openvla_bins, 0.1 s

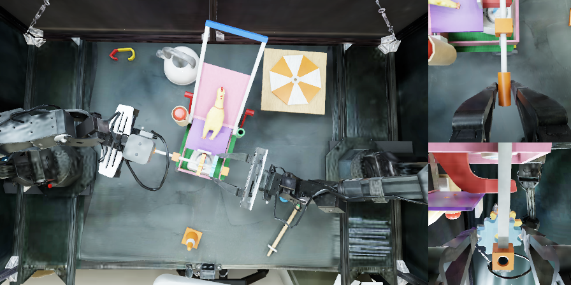R 8 62 648, -96 -28 4, -29 96 -8, 50. L -165 14 634, 45 20 87, -27 96 -8, 14. Camera 855, 2 -8 -100

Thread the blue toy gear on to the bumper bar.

128 129 128 128 128 128 150 128 128 128 128 128 128 0
